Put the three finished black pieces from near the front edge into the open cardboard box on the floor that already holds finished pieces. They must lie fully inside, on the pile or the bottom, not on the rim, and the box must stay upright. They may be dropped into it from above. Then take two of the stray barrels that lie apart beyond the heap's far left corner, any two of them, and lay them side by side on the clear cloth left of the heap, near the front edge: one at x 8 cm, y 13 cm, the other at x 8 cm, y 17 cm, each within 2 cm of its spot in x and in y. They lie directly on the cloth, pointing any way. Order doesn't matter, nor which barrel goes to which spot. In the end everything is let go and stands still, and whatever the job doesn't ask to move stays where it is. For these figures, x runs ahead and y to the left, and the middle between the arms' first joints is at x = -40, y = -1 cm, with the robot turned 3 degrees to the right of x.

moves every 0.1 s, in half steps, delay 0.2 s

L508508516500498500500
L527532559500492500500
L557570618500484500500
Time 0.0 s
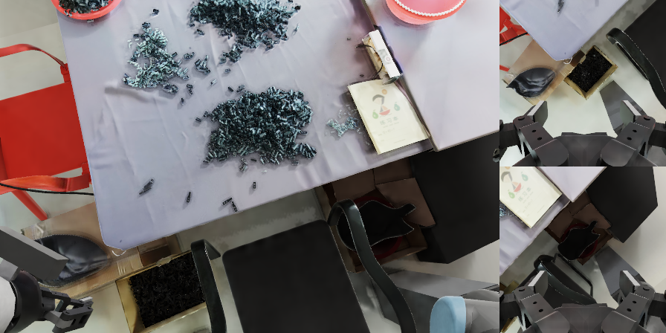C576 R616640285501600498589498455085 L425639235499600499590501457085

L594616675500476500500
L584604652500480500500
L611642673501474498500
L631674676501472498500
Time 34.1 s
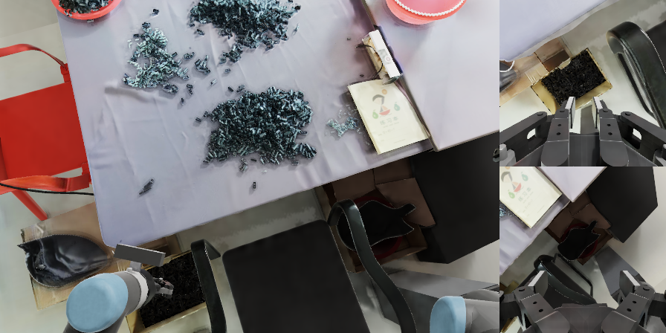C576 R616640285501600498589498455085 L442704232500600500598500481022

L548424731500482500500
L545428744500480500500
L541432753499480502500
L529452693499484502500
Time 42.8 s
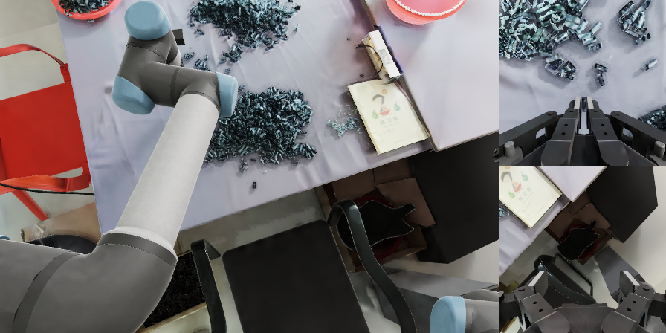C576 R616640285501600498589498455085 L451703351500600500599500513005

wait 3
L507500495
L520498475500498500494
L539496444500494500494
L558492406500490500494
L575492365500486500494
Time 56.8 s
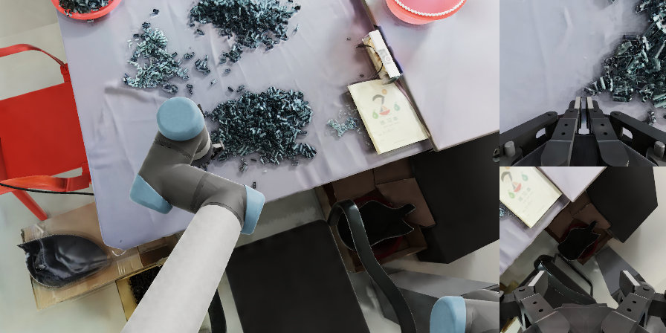C576 R616640285501600498589498455085 L468705304500600499592501539005

L507500449501508498495
L504498475
L504498488
L504498495
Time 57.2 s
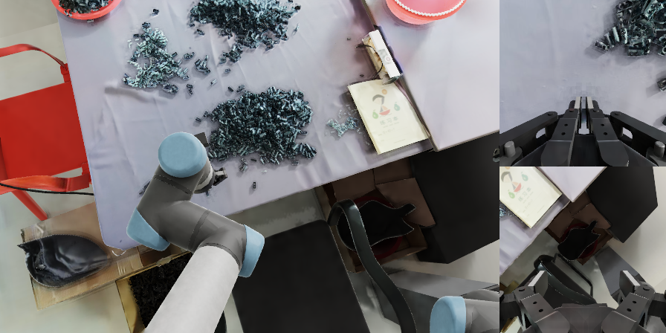C576 R616640285501600498589498455085 L470706288500600499595500532005

L504498498
L503496500
hold
hold
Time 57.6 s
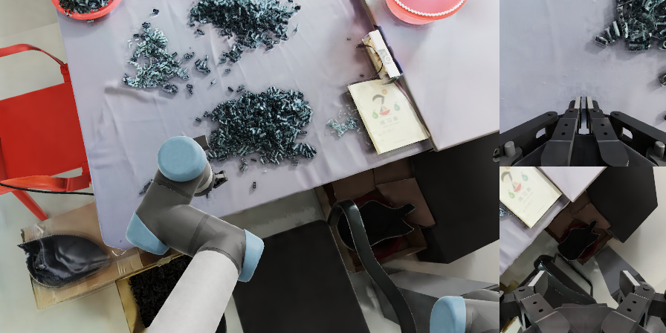C576 R616640285501600498589498455085 L470706287500600499595500532005

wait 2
L500510500
L500518500
L500520500
L500524500
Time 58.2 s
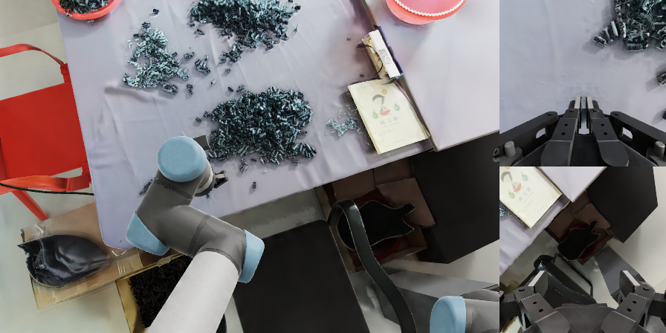C576 R616640285501600498589498455085 L470705287500600500595500531005

L498526499
L498524499
L498522499
L498518499
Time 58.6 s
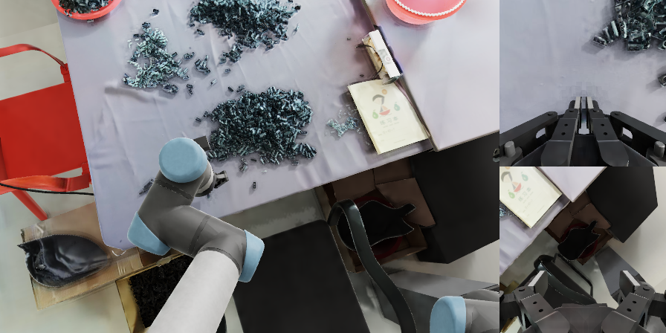C576 R616640285501600498589498455085 L470707287501600500595499531005

L498514499
L498512499499498502517
L498510499499498502517
L498508499499498502517
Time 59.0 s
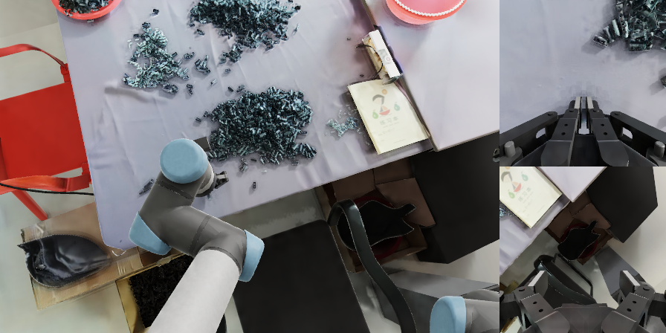C576 R616640285501600498589498455085 L470708287501600500595499531005

L498506499499500502517
L498504499500500500508
hold
hold
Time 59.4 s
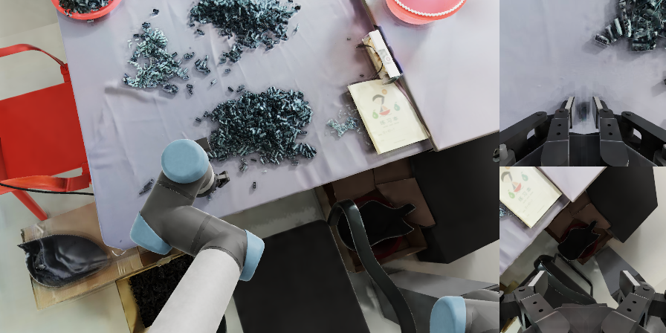C576 R616640285501600498589498455085 L470710287500600500595500532022

hold
hold
hold
hold
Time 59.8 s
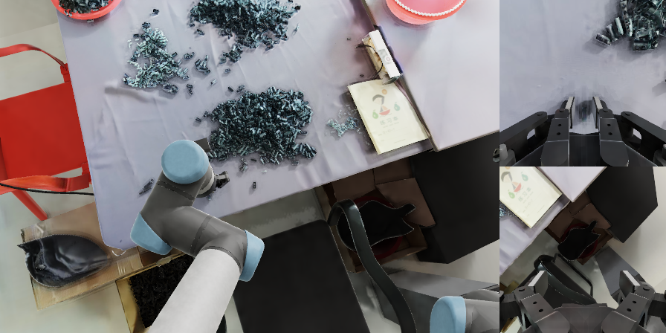C576 R616640285501600498589498455085 L470710287500600500595500532022

hold
L500490500
L500482500
L500470500
L499462502
L500456503
L502452504
L502460504
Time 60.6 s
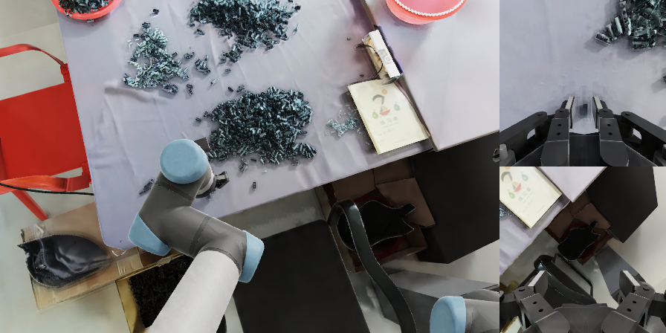C576 R616640285501600498589498455085 L470708286500600499595500532022

L502470504
L502480504
L501486506
L502490504
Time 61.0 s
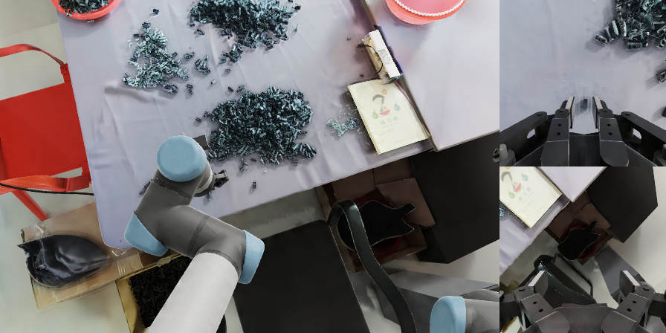C576 R616640285501600498589498455085 L470704286500600499595500532022

L502494504
hold
hold
hold
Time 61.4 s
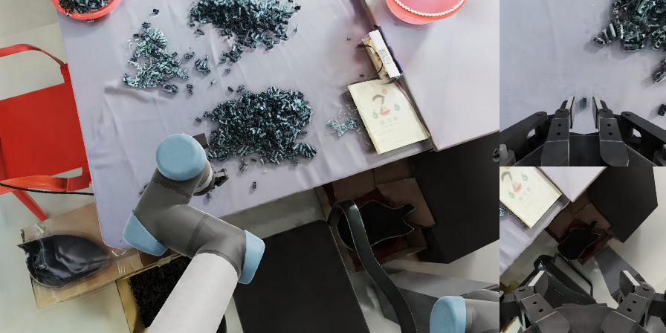C576 R616640285501600498589498455085 L470702287500600500595500532022

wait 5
L498504499
L498504499
L499502504499502502500
L504500521499508502500
L510496549499516502500
L517492585500528500500
L523490620500540500500
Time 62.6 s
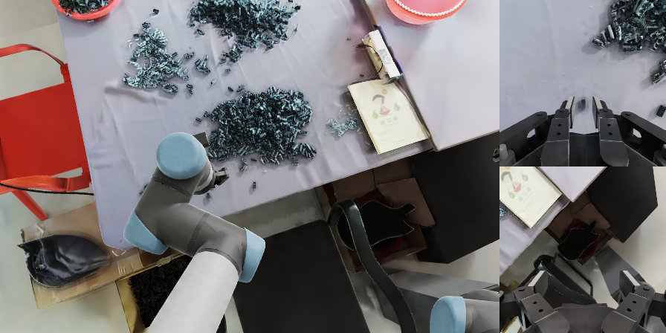C576 R616640285501600498589498455085 L471702288500600500595500531022

L527488651500550500500
L528490675500560500500
L526492693500566500500
L521496704500572500500
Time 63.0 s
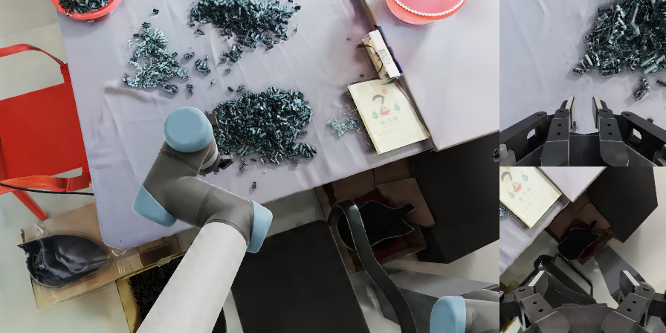C576 R616640285501600498589498455085 L473701301500600500599500516022

L516500710500576500500
L508504707500580500500
L500510701500580500500
L493514690500580500500
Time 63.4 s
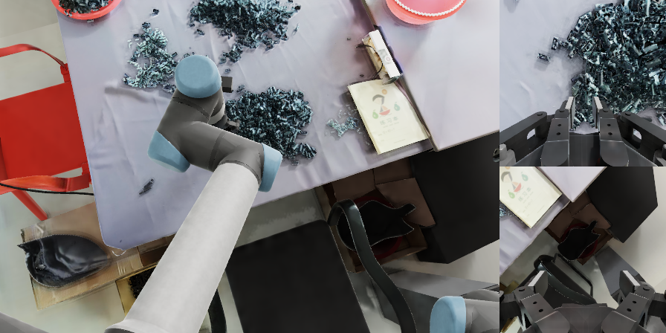C576 R616640285501600498589498455085 L476701325500600500599500487022

L486518674500576500500
L482522656500572500500
L479522634500564500500
L478522610500556500500
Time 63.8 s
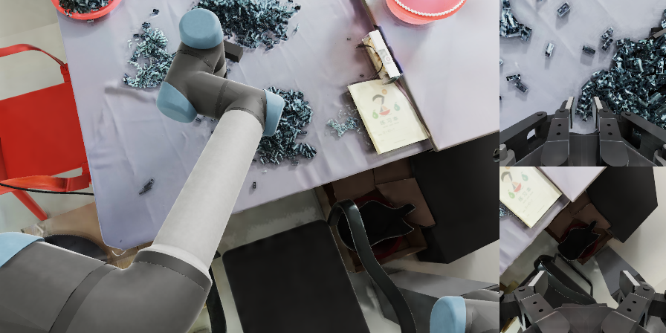C576 R616640285501600498589498455085 L476702348500600500590500455022

L479520585500544500500
L483514560500532500500
L488510539500522500500
L493506522500512500500
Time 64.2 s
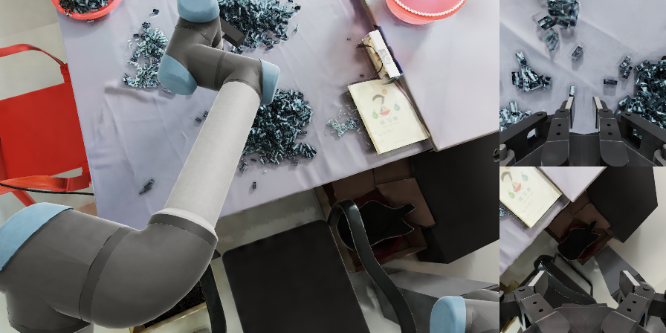C576 R616640285501600498589498455085 L474705361500600500577500437022

L496502512500506500500
L498500506
hold
hold
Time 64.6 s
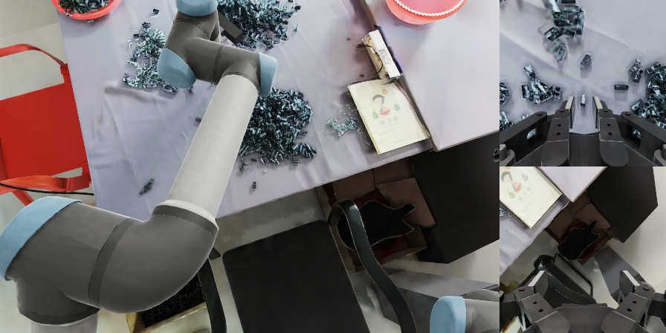C576 R616640285501600498589498455085 L473706366500600500572500430022

hold
hold
hold
L498510499500496500500
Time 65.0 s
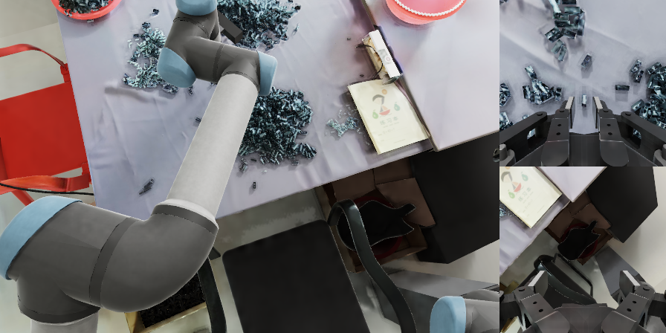C576 R616640285501600498589498455085 L472706366500600500571500430022

L498520496500492500500
L498520496500492500500
L498524496500494500500
L498524496
L500520497
L500518497
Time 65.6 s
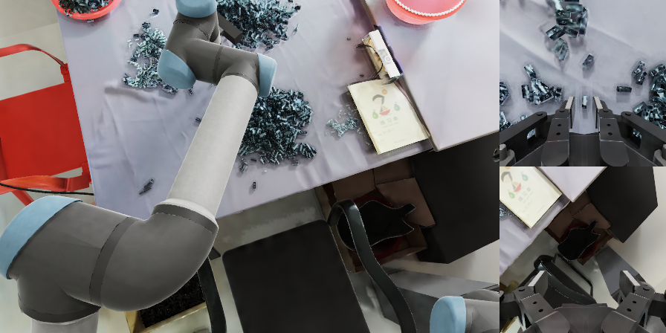C576 R616640285501600498589498455085 L472707366500600500573500432022

L500514497
L500512497
L500510497
L500508497
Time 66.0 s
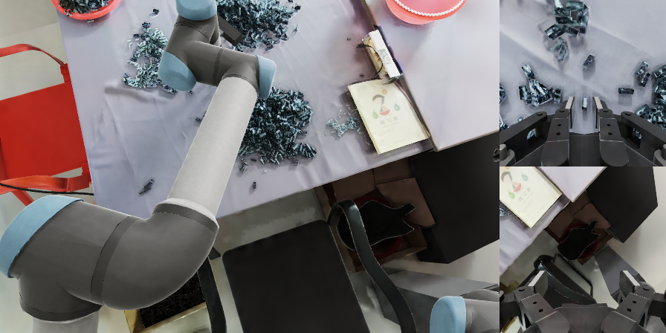C576 R616640285501600498589498455085 L472709366500600500574500432022

L500506497499500502478
L500504497499500502478
L500502497500500500478
hold
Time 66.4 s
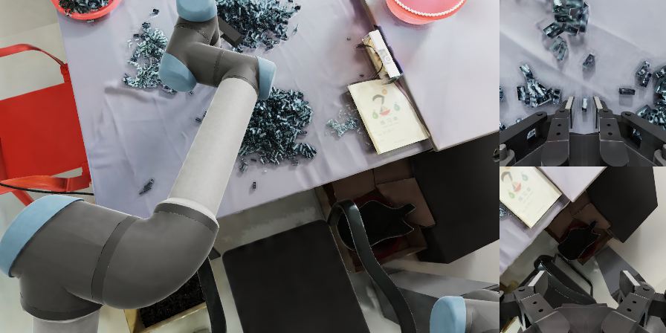C576 R616640285501600498589498455085 L472710366500600500574500432022

L500500500500500500490
L500498500500500500494
L500498500500500500494
L500498500500500500494
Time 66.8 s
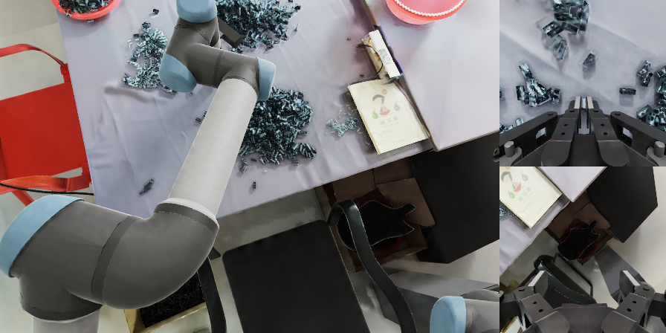C576 R616640285501600498589498455085 L472710366500600500574500432005

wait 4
L500490500
L500482500
L500470500
L500458500
L502458501
L502448504
L503442505
L503446505
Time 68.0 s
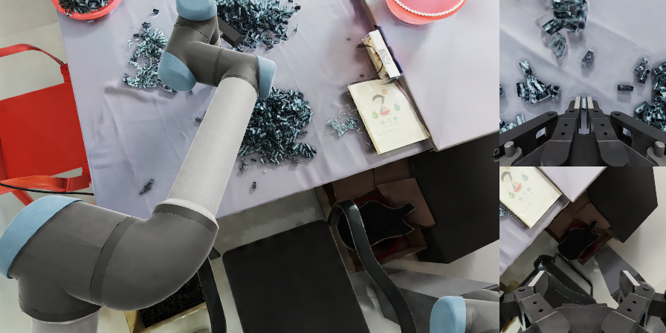C576 R616640285501600498589498455085 L472709365500600499574500432005

L502454507
L502462507
L502470507
L502474507
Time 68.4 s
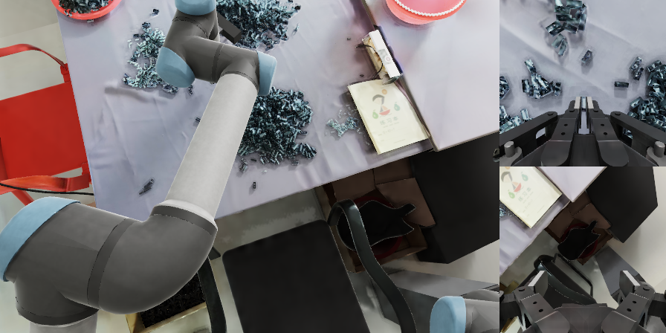C576 R616640285501600498589498455085 L472705365500600499574499433005

L502476507
L503478505
L502482504
L503490502
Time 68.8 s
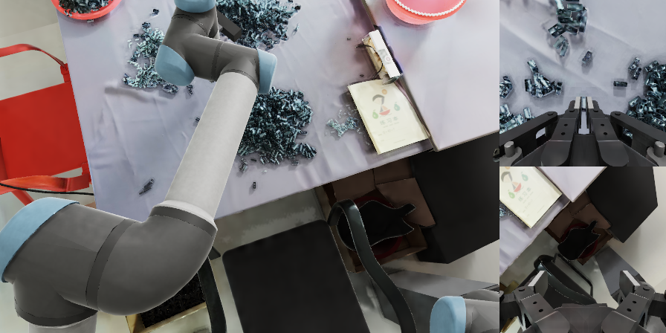C576 R616640285501600498589498455085 L472703365500600499574500433005

L502496501
hold
L501504498
L501506498
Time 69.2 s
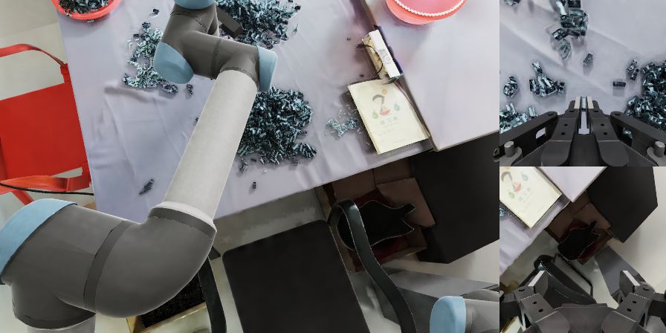C576 R616640285501600498589498455085 L472701366500600500574500433005

L501506498
L501506498
L500506497
L498506499
L498506499
L498504499
L499504494
L501502486499494502494
L502500468500486500494
L504494450500476500494
L504490427500464500494
L502488400500456500494
